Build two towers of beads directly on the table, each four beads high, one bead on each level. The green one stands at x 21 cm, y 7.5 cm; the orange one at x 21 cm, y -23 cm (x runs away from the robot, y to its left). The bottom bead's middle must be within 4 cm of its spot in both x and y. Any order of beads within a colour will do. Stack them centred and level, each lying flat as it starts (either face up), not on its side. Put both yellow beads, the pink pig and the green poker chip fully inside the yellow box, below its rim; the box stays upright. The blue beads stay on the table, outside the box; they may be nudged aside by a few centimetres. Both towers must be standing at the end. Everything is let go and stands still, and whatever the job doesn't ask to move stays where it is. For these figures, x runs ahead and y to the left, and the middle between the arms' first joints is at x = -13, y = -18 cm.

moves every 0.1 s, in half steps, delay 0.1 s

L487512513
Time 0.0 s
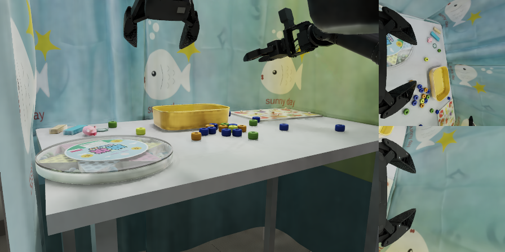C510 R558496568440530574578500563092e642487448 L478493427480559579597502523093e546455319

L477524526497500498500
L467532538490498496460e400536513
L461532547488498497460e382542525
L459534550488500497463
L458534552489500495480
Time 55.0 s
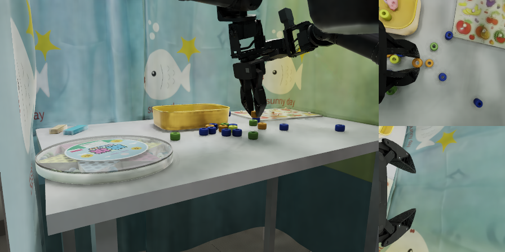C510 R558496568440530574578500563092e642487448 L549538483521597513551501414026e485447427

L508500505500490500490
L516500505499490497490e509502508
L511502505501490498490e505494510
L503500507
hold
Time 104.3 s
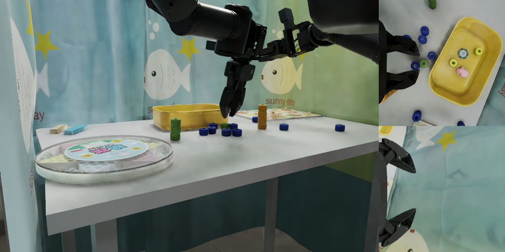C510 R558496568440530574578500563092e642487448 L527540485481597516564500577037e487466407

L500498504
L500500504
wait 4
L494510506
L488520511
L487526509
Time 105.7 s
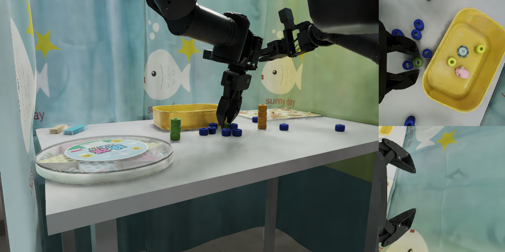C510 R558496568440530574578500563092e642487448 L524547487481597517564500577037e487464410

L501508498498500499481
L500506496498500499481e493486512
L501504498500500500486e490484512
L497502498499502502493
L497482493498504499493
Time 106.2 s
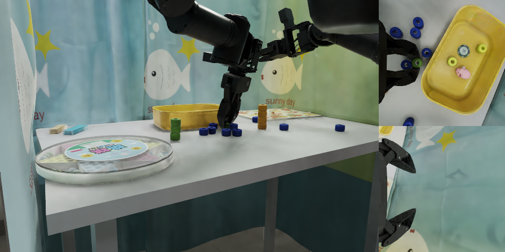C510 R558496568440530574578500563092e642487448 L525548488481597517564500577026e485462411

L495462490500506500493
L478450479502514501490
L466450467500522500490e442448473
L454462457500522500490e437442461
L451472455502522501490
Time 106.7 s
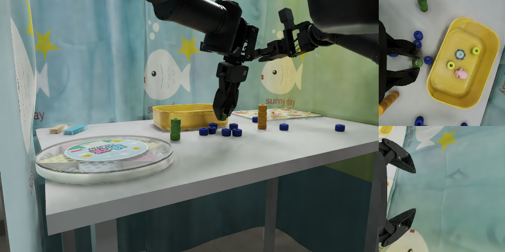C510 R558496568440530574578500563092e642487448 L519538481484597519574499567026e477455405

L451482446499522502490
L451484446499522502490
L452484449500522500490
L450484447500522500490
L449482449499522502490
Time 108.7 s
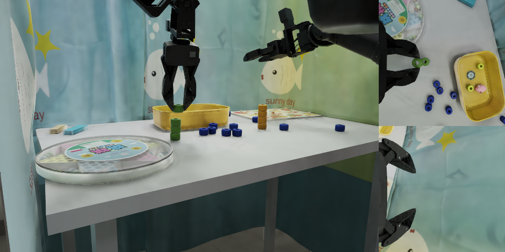C510 R558496568440530574578500563092e642487448 L488529448495597525598501519026e461427368

L497500493
hold
hold
hold
hold
hold
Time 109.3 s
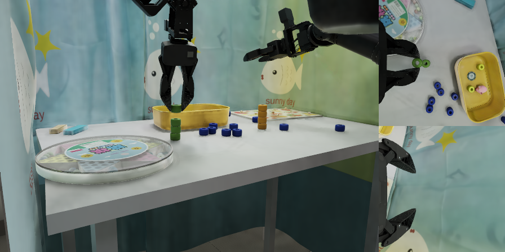C510 R558496568440530574578500563092e642487448 L487529447494597524598501518026e461427367

hold
hold
L498506515
L494510529
L495518527
L497524517
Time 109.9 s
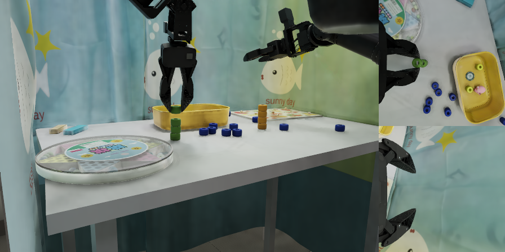C510 R558496568440530574578500563092e642487448 L487531451495597525598501518026e461428370

L498520506
L500514500
L500508500
L500506500
L500504500500500500514
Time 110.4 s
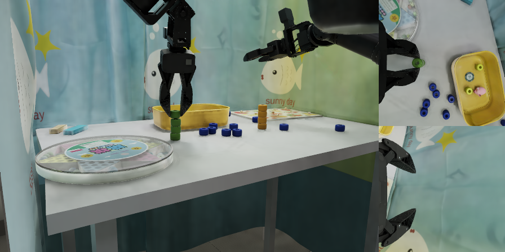C510 R558496568440530574578500563092e642487448 L487533452495597525598501518026e461430372

L500504500500500500512
L500504500500500500510
hold
hold
hold
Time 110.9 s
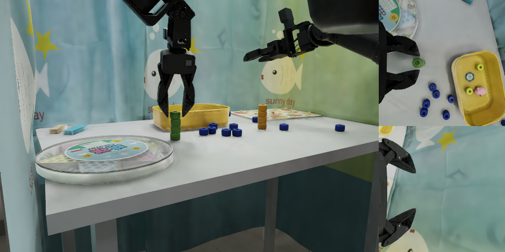C510 R558496568440530574578500563092e642487448 L487534452495597525598501518037e461429370

hold
L502480494
L501462487
L503442469
L504432455
L509436449
L508442450
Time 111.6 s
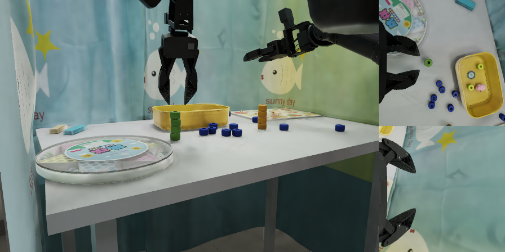C510 R558496568440530574578500563092e642487448 L489522443495597524598500518037e462423362

L508448450
L506450449
L504456455502500501528
L505462463500500500528
L504470472500500500522
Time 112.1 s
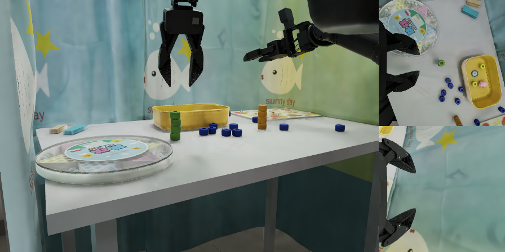C510 R558496568440530574578500563092e642487448 L491511431496597524598500518057e466416349

L501476479502500501508
L502486489
L501494498
hold
hold
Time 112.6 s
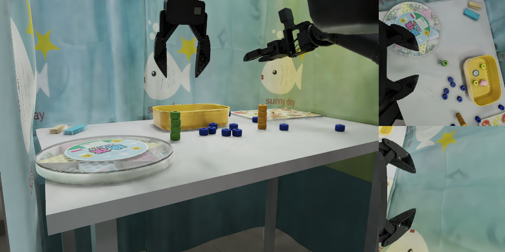C510 R558496568440530574578500563092e642487448 L491508428495597524598500518065e468414344

hold
hold
hold
hold
hold
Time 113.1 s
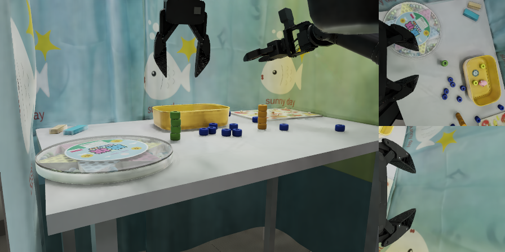C510 R558496568440530574578500563092e642487448 L491508428495597525598500518065e468414344

hold
hold
hold
hold
hold
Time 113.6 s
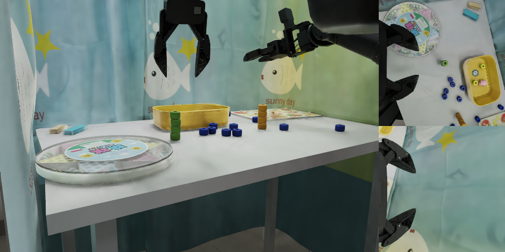C510 R558496568440530574578500563092e642487448 L491508428495597525598500518065e468414344

done
